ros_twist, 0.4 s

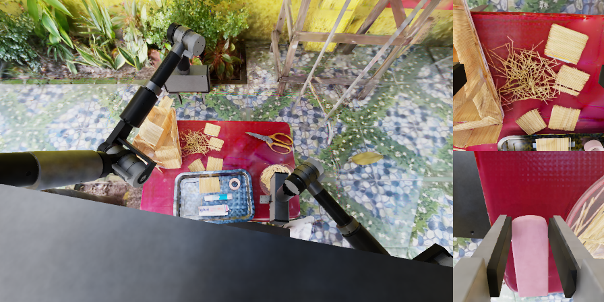R 317 -126 61, 1 0 -100, 100 7 1, 22. L 634 237 193, 1 0 -100, 18 -98 0, 82. Base. Head 10 66. Camera 145 14 880, 40 7 -91, 17 -98 0

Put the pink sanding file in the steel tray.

right_twist: {linear: {x: 0.010, y: 0.072, z: 0.004}, angular: {x: 0.01, y: -0.01, z: -0.91}}
right_gripper: {position: 0.015}
left_twist: {linear: {x: 0.000, y: 0.000, z: 0.000}, angular: {x: 0.00, y: 0.00, z: 0.00}}
left_gripper: {position: 0.082}
cmd_vel: {linear: {x: 0.000, y: 0.000}, angular: {z: 0.000}}
head: {pan: 0.00, tilt: 0.00}
